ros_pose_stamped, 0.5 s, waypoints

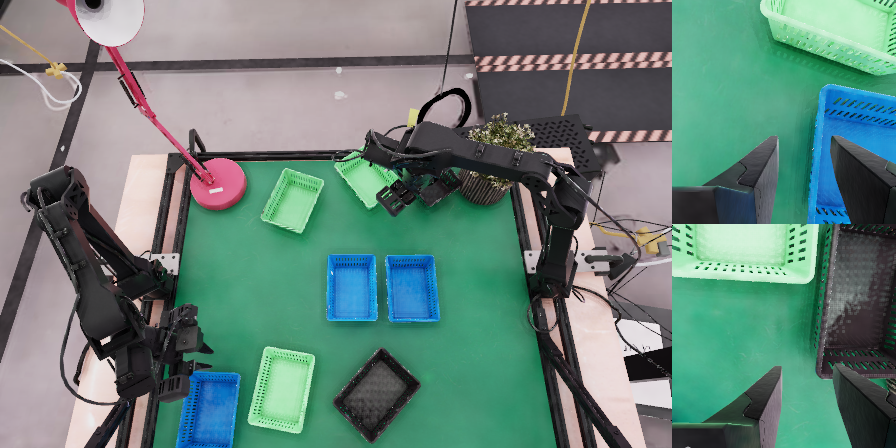R 194 -150 134, 22 -9 -97, 62 -76 21, 26. L -175 294 105, -12 -54 -83, -97 -10 20, 26. Camera -265 2 1005, 40 3 -92, 0 -100 -3
right_pose: {position: {x: 0.1942, y: -0.1496, z: 0.1342}, orientation: {x: 0.934, y: 0.338, z: 0.089, w: 0.081}}
right_gripper: {position: 0.0263}
left_pose: {position: {x: -0.1746, y: 0.2944, z: 0.1052}, orientation: {x: 0.728, y: -0.622, z: 0.134, w: 0.254}}
left_gripper: {position: 0.0262}

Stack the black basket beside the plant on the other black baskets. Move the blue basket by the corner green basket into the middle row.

right_pose: {position: {x: 0.2171, y: -0.1505, z: 0.1356}, orientation: {x: 0.945, y: 0.306, z: 0.084, w: 0.083}}
right_gripper: {position: 0.0267}
left_pose: {position: {x: -0.1884, y: 0.3152, z: 0.1053}, orientation: {x: 0.690, y: -0.665, z: 0.117, w: 0.261}}
left_gripper: {position: 0.0273}
